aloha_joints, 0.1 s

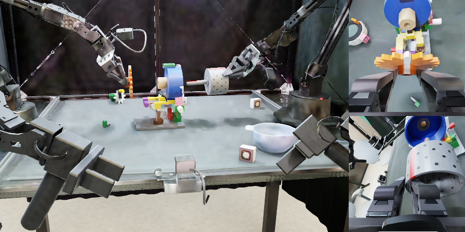R joints -54 -21 63 -103 -70 -80, 47 -196 169, -44 81 -39, 73 6 -68, 3. L joints 5 -23 45 11 33 -3, 58 135 153, 16 -58 -80, -99 -6 -16, 30. Camera -1022 106 369, 95 -11 -30, -12 -99 0
[0.091, -0.404, 0.781, 0.195, 0.569, -0.047, 0.49, -0.948, -0.359, 1.094, -1.793, -1.217, -1.402, 0.06]

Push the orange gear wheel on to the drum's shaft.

[0.091, -0.404, 0.781, 0.195, 0.569, -0.047, 0.00, -0.923, -0.318, 1.081, -1.749, -1.216, -1.410, 0.00]
